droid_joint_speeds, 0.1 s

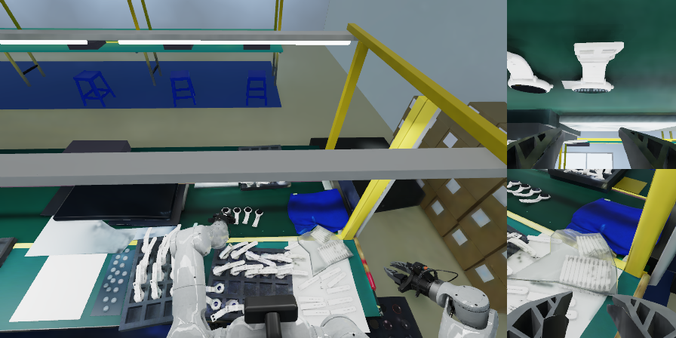R joints -146 -46 170 -101 33 26 78, 257 -511 273, 72 39 -57, 49 -87 3, 32. L joints -10 -82 78 -71 18 27 -9, 669 184 69, 85 -2 -53, 2 100 -1, 40. Camera -82 51 1178, 71 -3 -71, -3 -100 1

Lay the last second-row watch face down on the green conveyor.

[0.00, 0.00, 0.00, 0.00, 0.00, 0.00, 0.00, 0.60, -0.22, 0.03, 0.01, -0.24, 0.00, 0.02, -0.04, 0.49]
